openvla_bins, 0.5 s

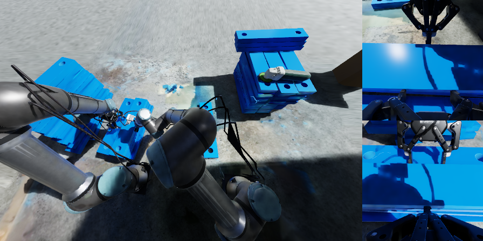R -347 46 890, -45 26 86, 22 -89 39, 0. L -476 22 919, 53 45 72, -23 89 -39, 88. Camera 940, -5 -41 -91

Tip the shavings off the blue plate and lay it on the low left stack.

132 128 125 128 128 128 0 123 126 126 128 128 129 255
